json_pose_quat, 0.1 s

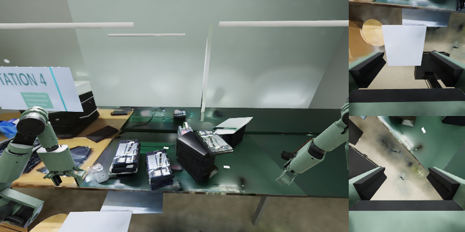R 504 -439 354, 30 4 -95, 64 -75 17, 75. L 502 453 299, 0 0 -100, 3 -100 0, 75. Base. Head 0 26. Camera 95 3 830, 89 0 -45, 0 -100 0
{"right": {"position": [0.504, -0.439, 0.354], "rotation": [0.036, 0.922, 0.355, 0.148], "gripper": 0.075}, "left": {"position": [0.502, 0.453, 0.299], "rotation": [0.002, -1.000, -0.014, 0.001], "gripper": 0.075}, "base": [0.000, 0.000, 0.000], "head": [0.000, 0.459]}

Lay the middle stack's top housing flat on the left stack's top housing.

{"right": {"position": [0.503, -0.439, 0.354]}, "base": [0.010, 0.003, -0.003]}
